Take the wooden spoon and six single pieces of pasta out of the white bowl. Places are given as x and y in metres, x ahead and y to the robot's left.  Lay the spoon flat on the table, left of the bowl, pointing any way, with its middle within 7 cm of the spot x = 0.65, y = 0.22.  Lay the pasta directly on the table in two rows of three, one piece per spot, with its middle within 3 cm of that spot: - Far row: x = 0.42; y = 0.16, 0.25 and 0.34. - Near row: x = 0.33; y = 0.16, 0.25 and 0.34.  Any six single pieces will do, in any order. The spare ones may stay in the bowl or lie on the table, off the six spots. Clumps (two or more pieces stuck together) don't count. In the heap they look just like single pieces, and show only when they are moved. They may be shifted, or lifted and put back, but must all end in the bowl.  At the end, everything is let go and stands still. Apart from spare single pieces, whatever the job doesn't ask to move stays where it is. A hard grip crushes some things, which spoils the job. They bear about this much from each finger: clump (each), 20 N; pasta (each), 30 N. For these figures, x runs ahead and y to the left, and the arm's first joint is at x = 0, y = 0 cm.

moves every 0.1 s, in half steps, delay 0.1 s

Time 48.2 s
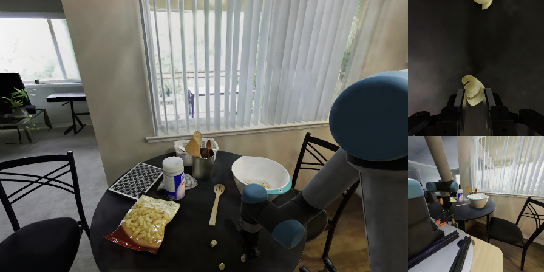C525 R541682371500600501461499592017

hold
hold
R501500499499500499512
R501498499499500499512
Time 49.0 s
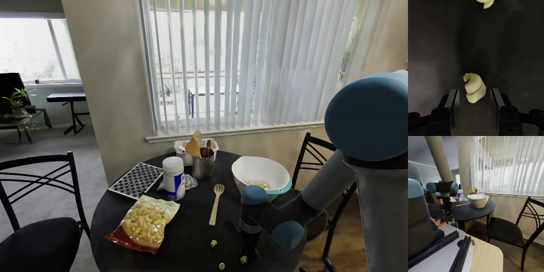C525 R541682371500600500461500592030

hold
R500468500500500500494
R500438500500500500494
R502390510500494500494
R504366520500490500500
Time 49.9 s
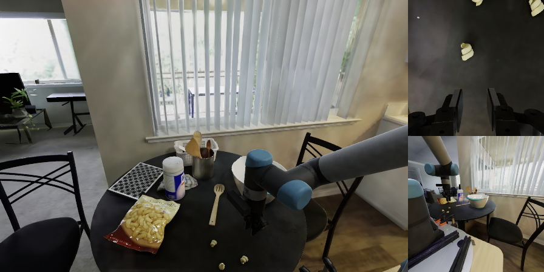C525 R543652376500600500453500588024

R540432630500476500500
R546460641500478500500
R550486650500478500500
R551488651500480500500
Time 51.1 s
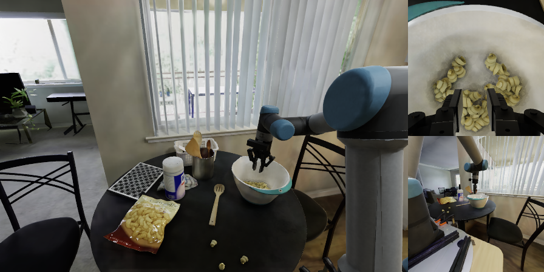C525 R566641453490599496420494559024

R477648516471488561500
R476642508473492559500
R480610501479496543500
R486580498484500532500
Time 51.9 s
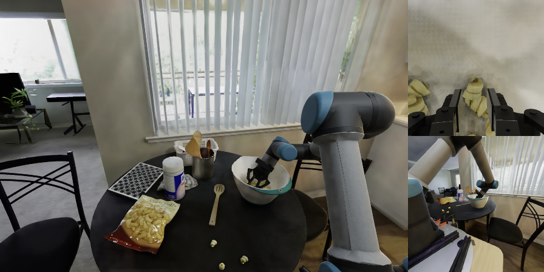C525 R561673456448581473424470557024

hold
R493520496490510502500
R483540489480520504500
R478544488483516503500
R480534489493506502500
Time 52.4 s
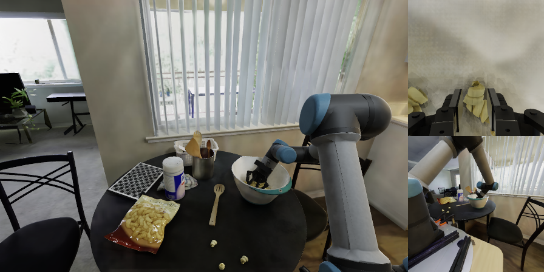C525 R559677455445578472428473564024

R487518493
R493510496
R499504499
R499504499
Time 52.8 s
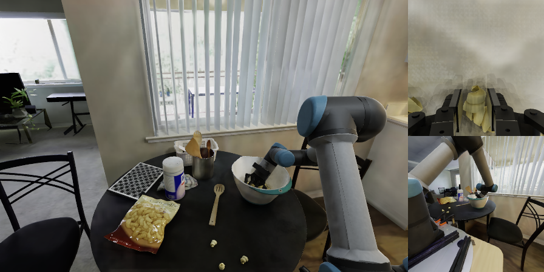C525 R557680454444578471429473565024

R499502499
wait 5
R499500499500502500495
R499500499500502500495
R500500500500502500495
hold
hold
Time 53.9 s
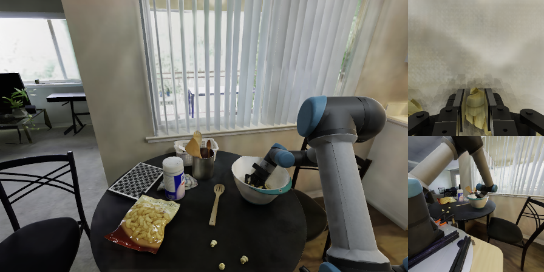C525 R557681454444578471430474566018

hold
R500500500500500500505
R500500500500498500505
R500500500500498500505
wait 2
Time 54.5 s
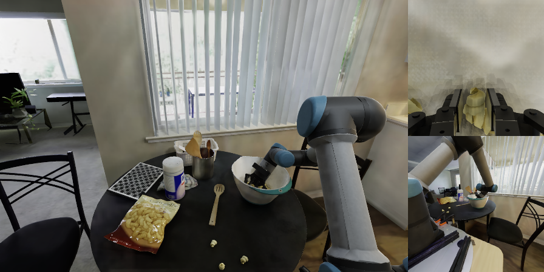C525 R557680454444578471429474566023

hold
R500500500500500500494
R500500500500502500494
R500500500500502500494
hold
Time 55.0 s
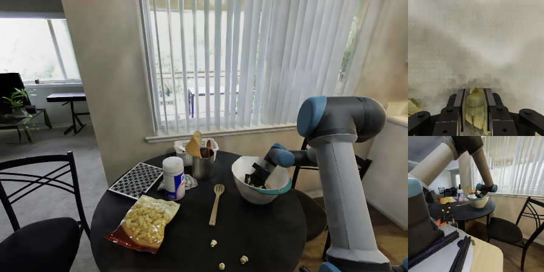C525 R557680454444578471430474566017

hold
hold
R503488500
R504476501
R507454510508500486500
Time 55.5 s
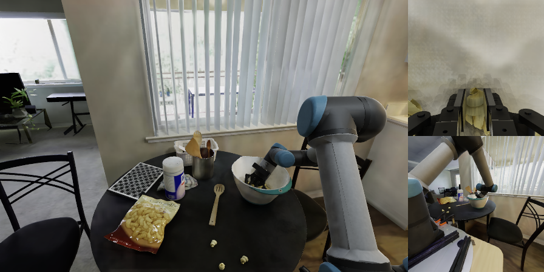C525 R557679454444578471430474566017

R511440518514500470500
R517414529526500448500
R518400536533500435500
R515406533533500441500
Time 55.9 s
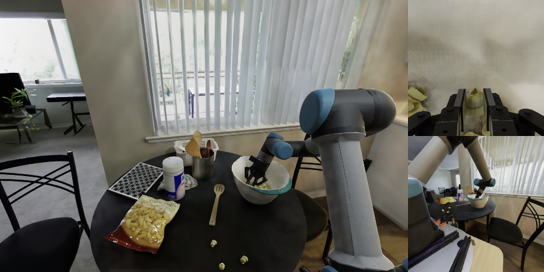C525 R560668458463591480425483564017

R511426526527500454500
R505462515513500477500
R500482508505500491500
R497496503
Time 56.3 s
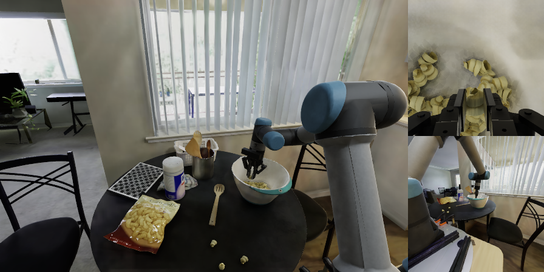C525 R562657462488599494422495562017

R499496501
hold
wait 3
R501472496504500493500
R505444488507500487500
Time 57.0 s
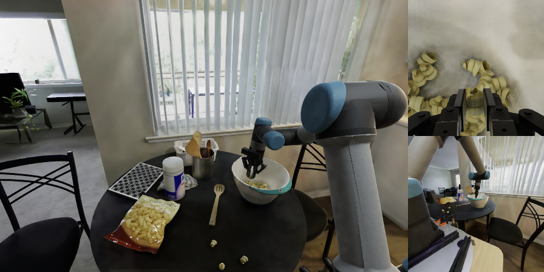C525 R562656462488599494422495562017

R506400476508508483500
R506378464508518483500
R482400426507530487500
R462438394504536493500
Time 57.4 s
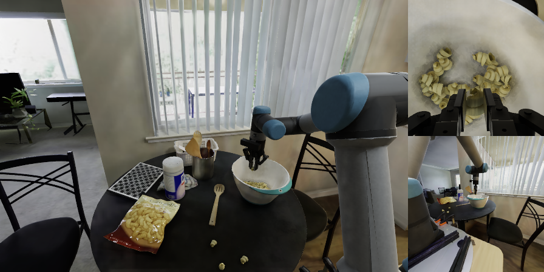C525 R562639457498600499426499567017

R441482369500540497500
R437496365499538499500
R434506362500538500500
R434506362500536500500
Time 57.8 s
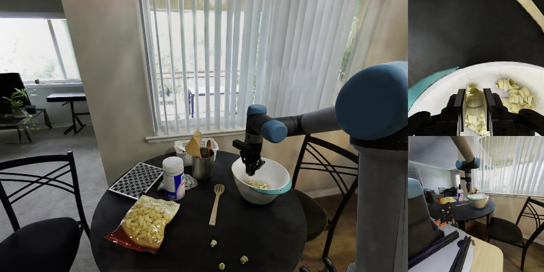C525 R552634434500600500445500583017

R434506365500538500500
R434508362500538500500
R438530369500542500500
R441552375500546500500
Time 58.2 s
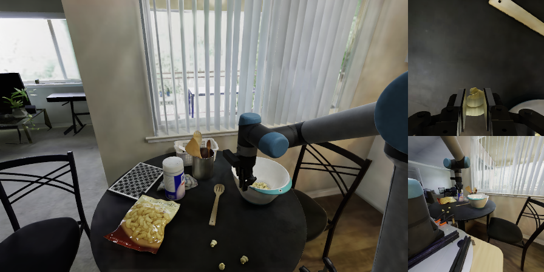C525 R540635409500600500467500594017

R455596410499544499500
R471624437500540500500
R486648471500538500500
R494650480500538500500
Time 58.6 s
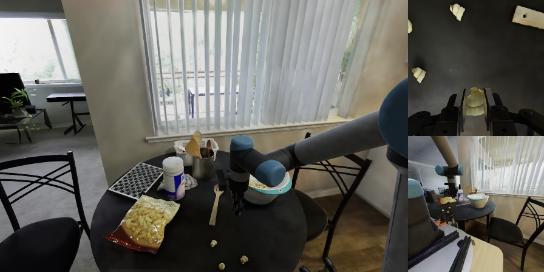C525 R533652394500600500494500600017

R497642489499526499500
R498632490499514499500
R501594493
R503566494
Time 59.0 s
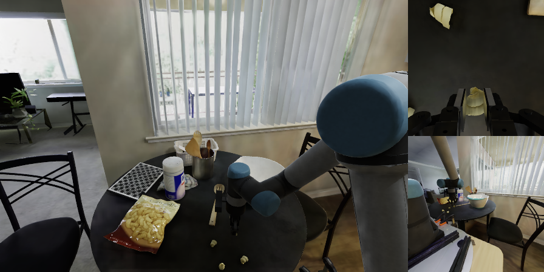C525 R532676393500600501509499600017

R503530494
R501518496
R503506494
R501506496
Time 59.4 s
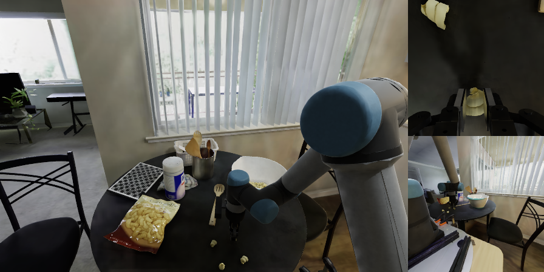C525 R532682392500600501510500600017

R501504496
R501504496
R503502497
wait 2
R500500500500500500507
R500498500500500500507
R500498500500500500507
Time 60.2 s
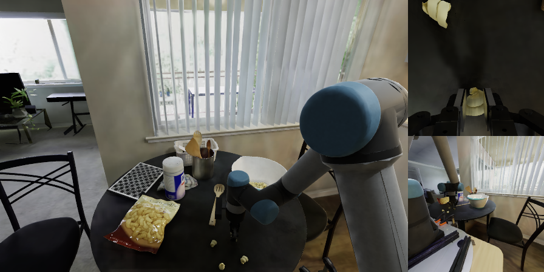C525 R532682392500600500510500600021

hold
hold
hold
R500470500
R500444500
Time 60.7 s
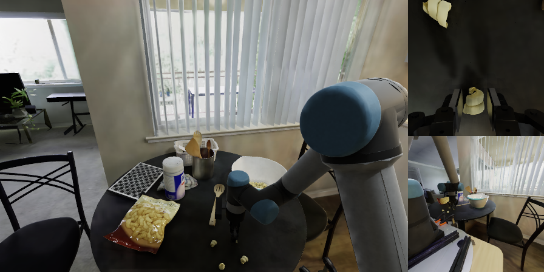C525 R532682392500600500510500600024

R500398503500506500500
R500374506500512500500
R502352510500522500500
R505350513501528501500
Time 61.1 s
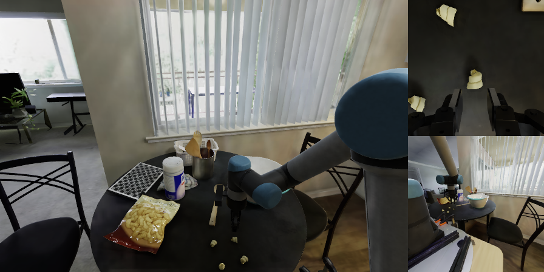C525 R532667392500600500513500599024

R517358538501534501500
R528370558501536501500
R547412593500540500500
R558444614500544500500
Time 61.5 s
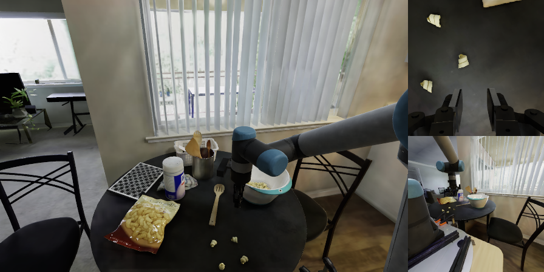C525 R536639399500600500535500594024

R569476632500544500500
R570486633500540500500
R572496632500538500500
R570496630500538500500
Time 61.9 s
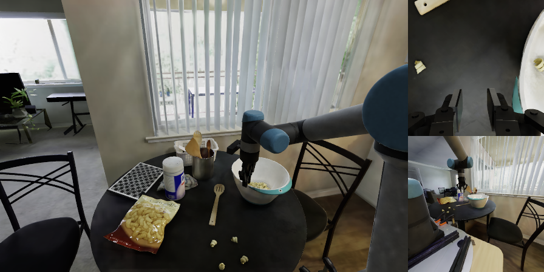C525 R546634419500600500556500583024

R570500633500540500500
R570504633500540500500
R557542618495538509500
R544576603489536520500
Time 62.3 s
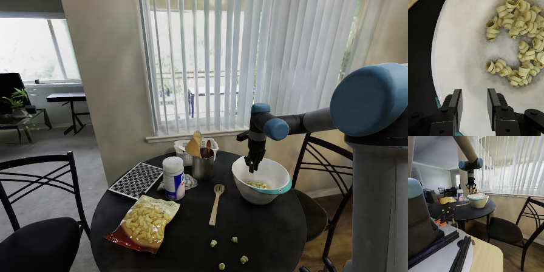C525 R560635446500600500577501564024

R517618567484530529500
R500634544483526533500
R487642518483518533500
R488636510484514532500
